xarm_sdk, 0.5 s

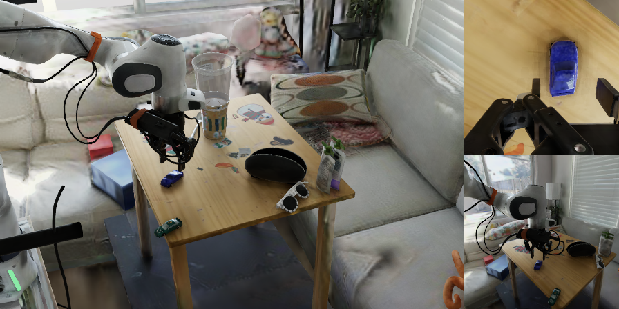R 455 -67 55, -2 0 -100, -48 88 1, 60. Camera 71 -1202 875, 37 75 -56, 90 -44 0
arm.set_servo_cartesian([455.0, -67.0, 54.5, 179.5, -0.8, -151.5])
arm.set_gripper_position(578)

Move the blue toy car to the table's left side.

arm.set_servo_cartesian([449.5, -67.8, 13.1, 179.9, 0.0, -150.5])
arm.set_gripper_position(577)
